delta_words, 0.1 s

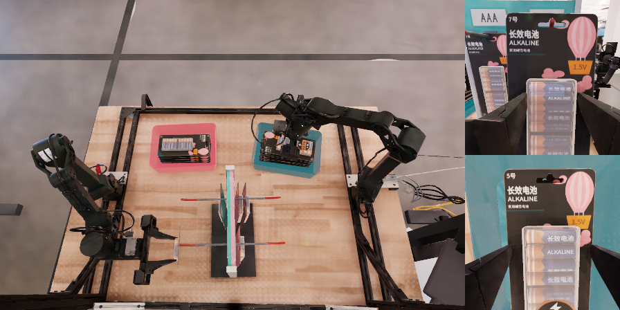R 183 929 483, -22 97 6, 22 -1 98, 79. L -173 796 93, 100 -3 1, 1 0 -100, 50. Camera 1026, -1 91 42, 100 1 0

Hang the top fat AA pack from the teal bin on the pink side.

R down 1 tipaway 0 close 41 L right 6 down 2 tipaway 0 close 41
